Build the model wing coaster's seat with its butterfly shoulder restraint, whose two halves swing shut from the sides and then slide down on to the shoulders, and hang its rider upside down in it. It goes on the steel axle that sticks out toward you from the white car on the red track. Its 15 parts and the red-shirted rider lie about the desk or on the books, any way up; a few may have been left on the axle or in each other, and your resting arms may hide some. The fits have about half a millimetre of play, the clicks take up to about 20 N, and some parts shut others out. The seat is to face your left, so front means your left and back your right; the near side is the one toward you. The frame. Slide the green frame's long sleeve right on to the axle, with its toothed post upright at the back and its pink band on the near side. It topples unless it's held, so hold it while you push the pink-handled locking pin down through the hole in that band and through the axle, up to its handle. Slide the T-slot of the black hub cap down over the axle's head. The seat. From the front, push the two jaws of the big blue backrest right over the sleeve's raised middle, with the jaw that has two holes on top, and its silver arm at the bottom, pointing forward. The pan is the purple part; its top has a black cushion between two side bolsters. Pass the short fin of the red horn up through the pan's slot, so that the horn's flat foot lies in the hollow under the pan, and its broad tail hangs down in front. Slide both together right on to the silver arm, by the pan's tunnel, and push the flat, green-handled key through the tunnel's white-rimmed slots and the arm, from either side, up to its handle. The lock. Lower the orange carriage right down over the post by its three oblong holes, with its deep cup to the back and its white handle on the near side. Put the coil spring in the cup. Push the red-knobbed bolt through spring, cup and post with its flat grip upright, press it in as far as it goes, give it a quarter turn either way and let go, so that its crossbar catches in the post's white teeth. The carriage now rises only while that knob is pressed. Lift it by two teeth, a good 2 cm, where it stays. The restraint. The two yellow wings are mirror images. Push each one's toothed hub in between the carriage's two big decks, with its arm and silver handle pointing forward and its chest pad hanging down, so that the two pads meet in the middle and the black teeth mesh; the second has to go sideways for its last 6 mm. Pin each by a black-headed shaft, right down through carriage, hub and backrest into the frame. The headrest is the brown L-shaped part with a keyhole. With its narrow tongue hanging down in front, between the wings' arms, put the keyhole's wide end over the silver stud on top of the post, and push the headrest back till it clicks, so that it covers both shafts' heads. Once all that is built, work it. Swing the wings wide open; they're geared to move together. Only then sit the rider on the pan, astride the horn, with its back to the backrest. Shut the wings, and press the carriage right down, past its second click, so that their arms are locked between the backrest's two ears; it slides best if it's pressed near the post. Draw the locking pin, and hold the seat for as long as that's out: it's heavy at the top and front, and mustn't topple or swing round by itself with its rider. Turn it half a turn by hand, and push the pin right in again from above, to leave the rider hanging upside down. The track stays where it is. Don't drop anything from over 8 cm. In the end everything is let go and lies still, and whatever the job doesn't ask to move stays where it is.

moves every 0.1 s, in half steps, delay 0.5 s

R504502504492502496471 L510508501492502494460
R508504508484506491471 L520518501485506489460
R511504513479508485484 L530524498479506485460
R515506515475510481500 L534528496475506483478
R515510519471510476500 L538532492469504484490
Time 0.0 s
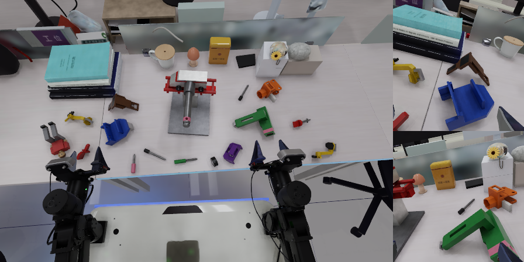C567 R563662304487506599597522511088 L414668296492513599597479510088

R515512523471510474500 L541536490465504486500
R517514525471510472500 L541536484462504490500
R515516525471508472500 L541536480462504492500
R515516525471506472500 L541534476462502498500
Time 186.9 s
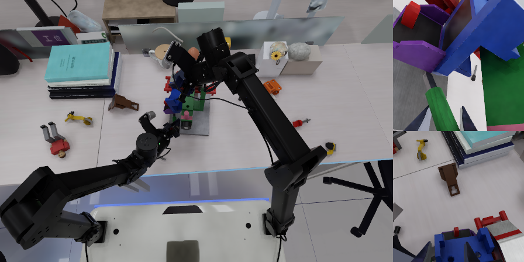C567 R479638341427565521530503595029 L488672325545529584559419497026

R488516493498494494500
R490514491498496496500
R492512494498496496500
R490512493498496496500
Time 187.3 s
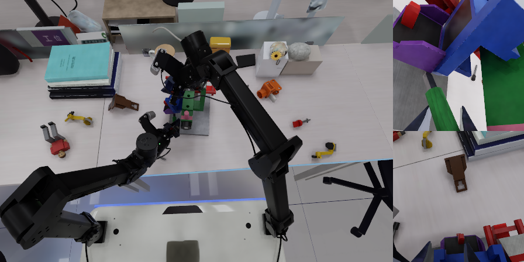C567 R474645341430570516525503597029 L488672325545529584559419497026

R492514492498496496500
R492512492498494496500
R490512491498494496500
R496510492
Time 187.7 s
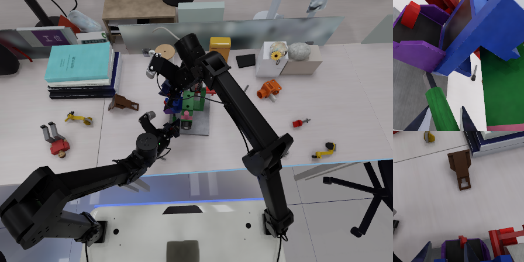C567 R473647340432572514523503597029 L488672325545529584559419497026

R498504492
R500498494
R500498494
R500498494
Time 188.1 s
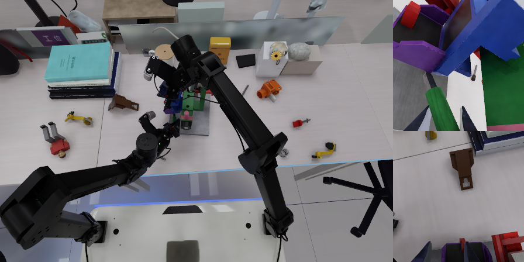C567 R471650340433573512521503598029 L488672325545529584559419497026

R500498494
R500498496
R500498496
hold
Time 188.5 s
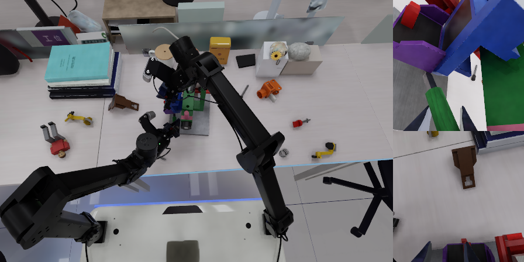C567 R471651340433574511520504598029 L488672325545529584559419497026

hold
R500496500
R500496500
hold
hold
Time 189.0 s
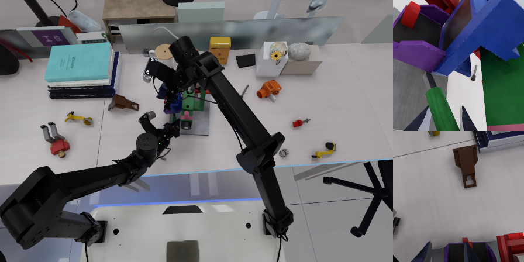C567 R471651339434574510520504598029 L488672325545529584559419497026

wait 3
R502502498500500498500
R502506496500500496500
R508512494498500492500
R514520495497500488500
R516524495497500488500
R516530497497500486500
R516530499497500486500
R514526499497500488500
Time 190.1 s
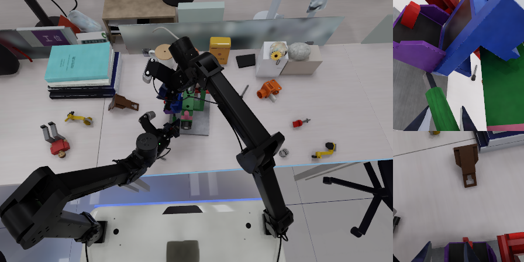C567 R472651338435575510519503598029 L488672325545529584559419497026

R510522499496502492500
R510522501496502492500
R510520501496502492500
R512518499496500492500
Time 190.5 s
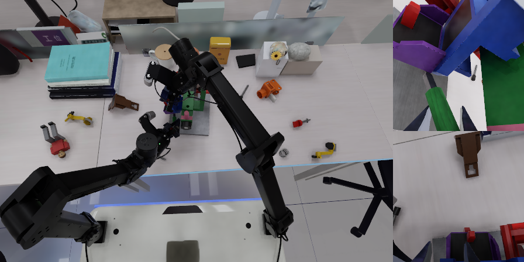C567 R474653338439579509519503598029 L488672325545529584559419497026

R514524499496500492500
R510522501496500492500
R506514502
R504508502
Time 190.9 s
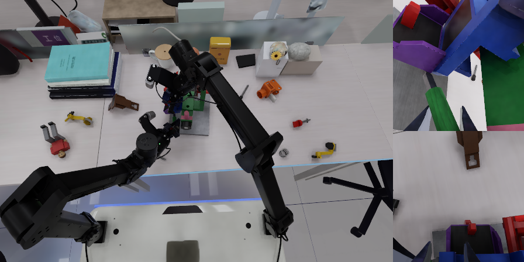C567 R475655337442581509519503598029 L488672325545529584559419497026

R504514502
R504514502
R502510500
R502504500
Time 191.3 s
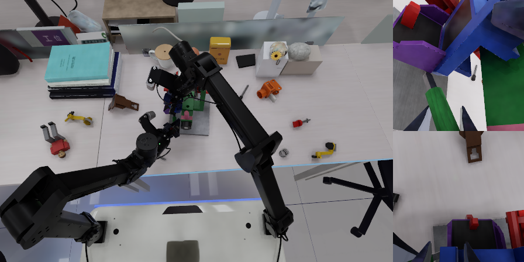C567 R476656337445583508519503598029 L488672325545529584559419497026

hold
hold
hold
R502502500498498500495
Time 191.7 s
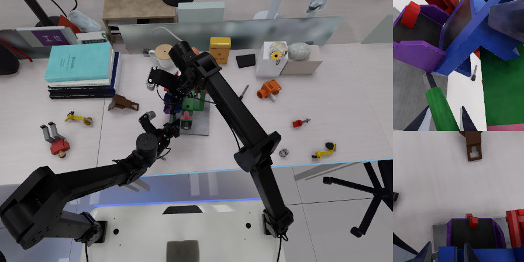C567 R477657337446584507519504598029 L488672325545529584559419497026

R502502500496496500495
R500502498494496500493
R498502494496498502495
R500500496
R498492502
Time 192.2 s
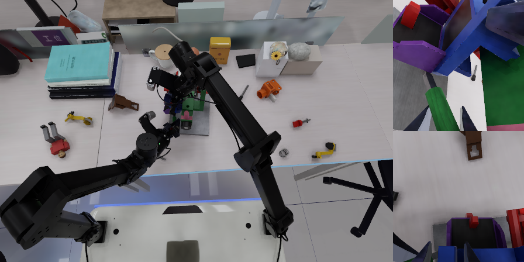C567 R477658337446584507519504598027 L488672325545529584559419497026

R498488502
R500494500
hold
hold
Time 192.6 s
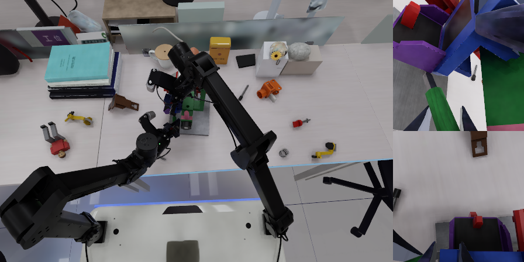C567 R477659336447585504517506598021 L488673325545529584559419497026

R498494502
R498496500
hold
R500500500500500500480
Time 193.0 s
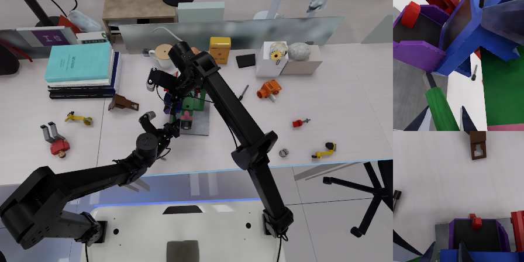C567 R477659336446584504517507598021 L488673325545529584559419497026

R500500500500500500480
R502500498498500498487
R502502500500500498487
R502504498498500498487
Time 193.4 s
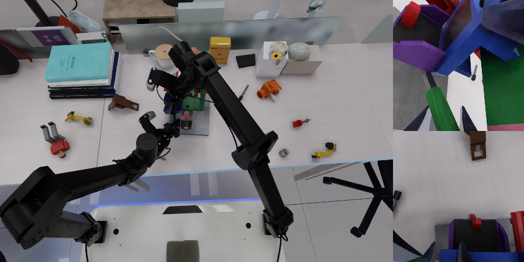C567 R476658336446584504517506598021 L488673325545529584559419497026

R502504500
R502504500 L500504498
R502504498
R502504498
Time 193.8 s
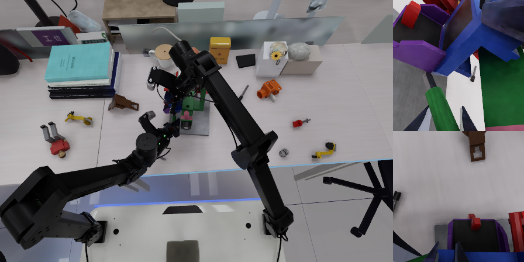C567 R476658337445583504517506598015 L488672326545529585558419496026

hold
hold
hold
R500494498502500502490 L496496498
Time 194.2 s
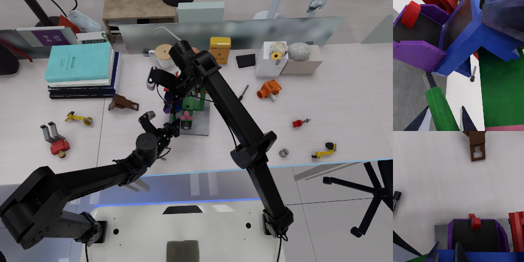C567 R477658337445584504517506598015 L488672326545529584559419496026

R498490496504500504490 L492494496502498502500
R496486496504500506490 L488494495504496502500
R496486496504500506490 L486494495504494504500
R496486496504500508490 L484496495504494504500
R496484498504498508490 L484496497502494504500
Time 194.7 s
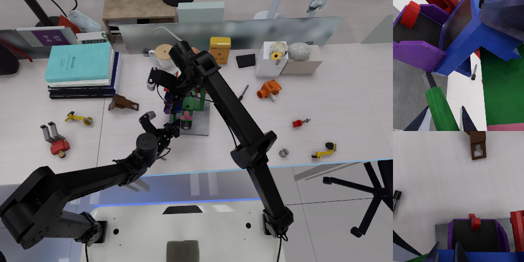C567 R477658337446584504517507598015 L488673325546529584559419496026

R494484498506498508490 L482498497502494504500
R494484496504498508490 L482500497502494504500
R494484496504498508490 L482500495502494506500
R492482496505498510490 L484500495502494506500
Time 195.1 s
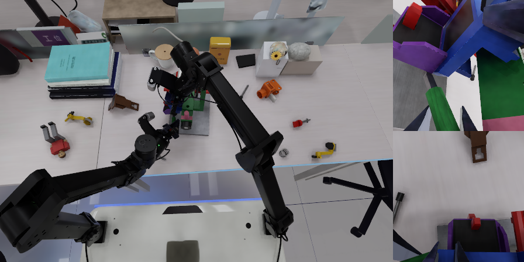C567 R477656335442582505517506598015 L487671324545528585560420495026

R494482496505500510490 L484502495500494506500
R494482496503500510490 L482502495500494504500
R492482496503498510490 L480504495500494506500
R490480495505498510490 L486506493500498506500
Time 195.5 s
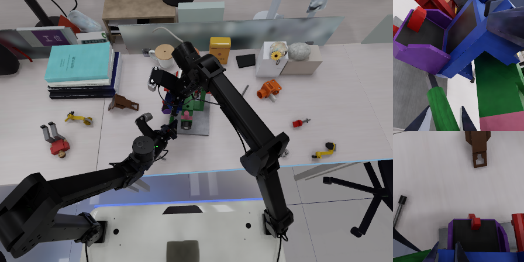C567 R476655334440580506516505599015 L485669323543527586561421494025

R486470497507496514490 L491512489498500506500
R484464497509496516490 L491520488494500508500
R482464497509496518490 L491520488494500508495
R480462497507496518490 L491522488494502508495
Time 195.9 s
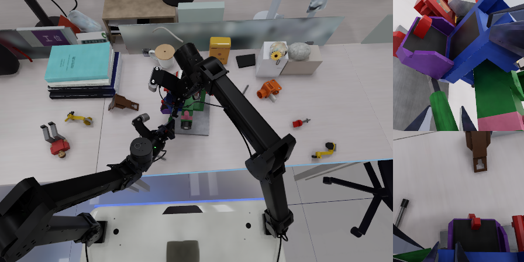C567 R477654333438579506516505598015 L482667323539524589562422494025

R480464497507496516490 L495526488492502508500
R482466497507494516490 L501526490492504508500
R482466499505494514490 L503528490492504508500
R482466499505494514490 L503528490490504507500
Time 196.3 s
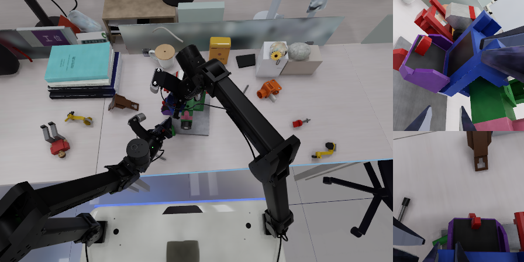C567 R478653332437577508517504599015 L480664323537521590562422493022

R482466497505496514490 L503528490490504505500
R480468499505496514490 L503528490492504506500
R482470499505496512490 L502520492494504504500
R492482502506498506490 L502514496
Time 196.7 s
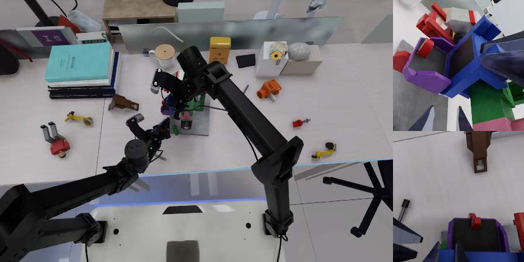C567 R477653332436576508517504599015 L479664323536521591563423493021

R500498502 L502510498
R502508502 L500506498
R504508502
R502506502
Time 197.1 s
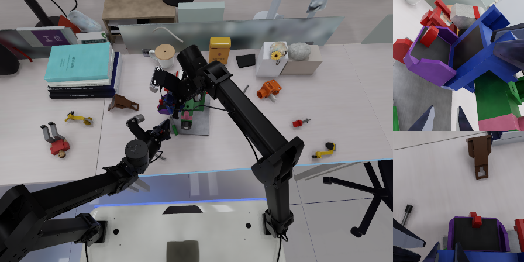C567 R475649332431572508515503599015 L479666322537524590565424494021

R502506502
R502506502
R502504502
R502504500
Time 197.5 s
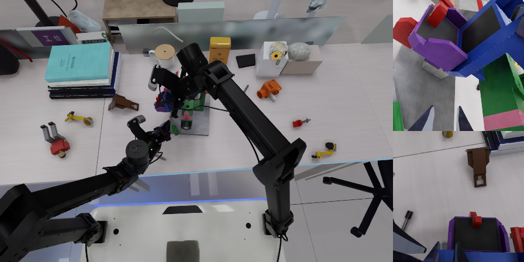C567 R475648332430571509515502599015 L479667322537526589565424495021

hold
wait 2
L485494481498500500500
L470490464
L452498490488500497500
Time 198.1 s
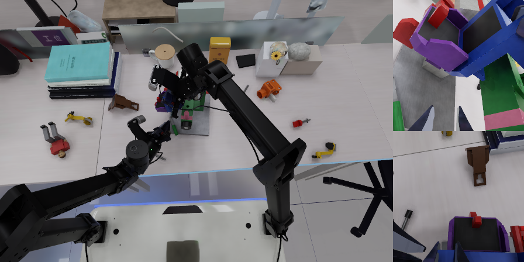C567 R475648332431572509515502599015 L479667322537526589565424495021

L443512523478500495500
L448518529476500497500
L451514525474500493540
L445510527473500489540
L451510523477500489540
L457506522475502487534
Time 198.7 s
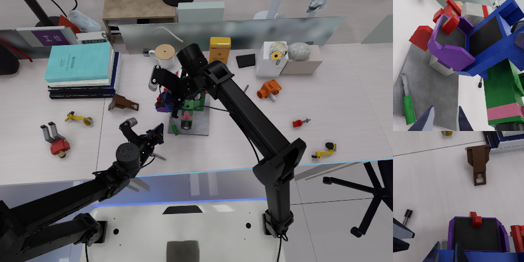C567 R475649332431572509515502599015 L470667320537531588564423501021

L461502524469502482521
L469500524465502480508
L481500521463502480500
L493498522461504480500
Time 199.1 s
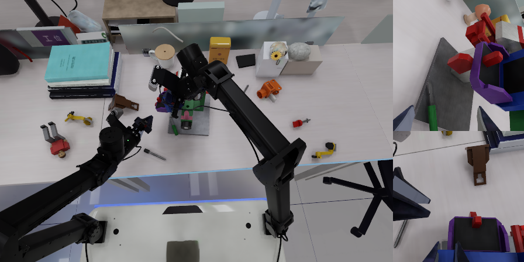C567 R475649332431572509515502599015 L459670326537543583559421515067

L499494522461504480500
L509494518461504480500
L515494517461504480500
L519494517461504482500
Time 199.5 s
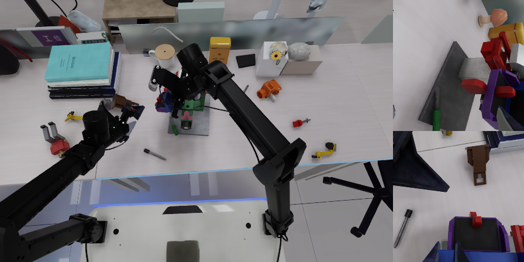C567 R475649332431572509515502599015 L453669331543554572549419531087

L523492517459502484500
L525492513459502484500
L528492509459502484500
L528494503459502484500
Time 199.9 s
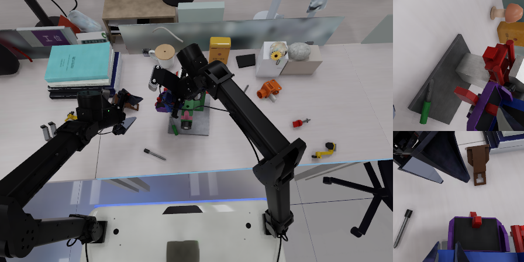C567 R475649332431572509515502599015 L454667337553564556539424552087

L526492501459502484500
L524490499457500484500
L524490497457500484500
L524490493457498484500
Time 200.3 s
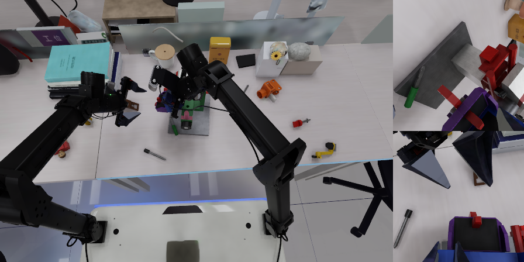C567 R475649332431572509515502599015 L458665341558570541533433567087

L522488491457498484500
L523488489457496484500
L523488485457496484500
L521486483455496486500
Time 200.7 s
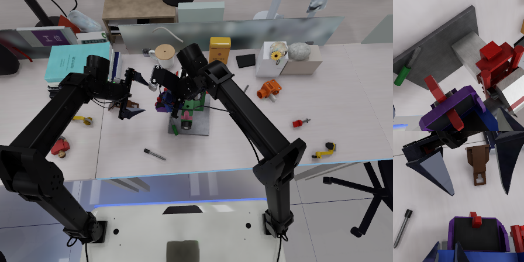C567 R475649332431572509515502599015 L462663344565572524527449581087

L519484483455496486500
L517486481459496488500
L517488479461494488500
L511490483474496491500
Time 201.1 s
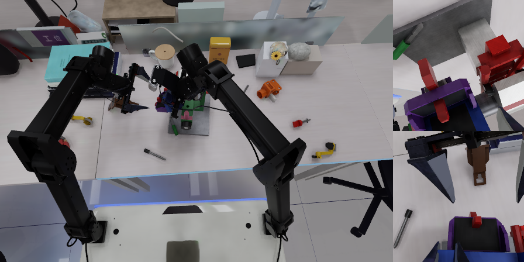C567 R475649332431572509515502599015 L465661345571570508521467592087

L507492486486498495500
L504494492494500498500
L504496494
L504496492494500498500
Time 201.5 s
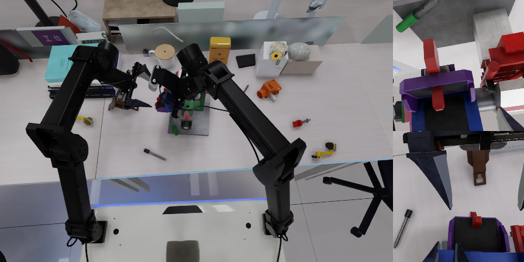C567 R475649332431572509515502599015 L468659344576565495517488598087

L504496492
L504496494
hold
hold
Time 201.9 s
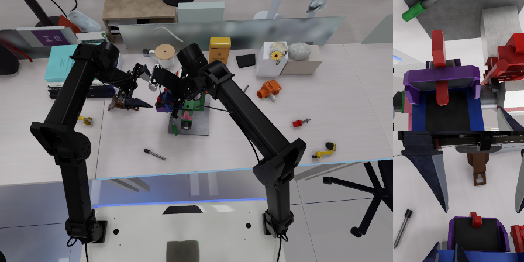C567 R475649332431572509515502599015 L469658343576564493516492598087

hold
hold
L510508499494502498500
L520516497488502497500
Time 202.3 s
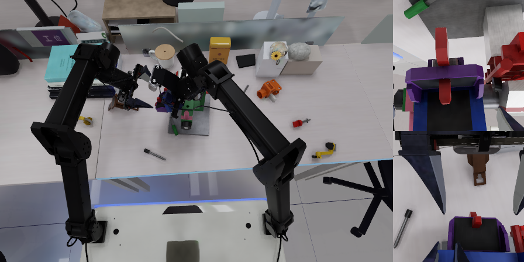C567 R475649332431572509515502599015 L469658342577563492516494599087

L526522495488502499500
L524520495492500500500
L518514497496500500500
L510510499
L510506501
L510506501
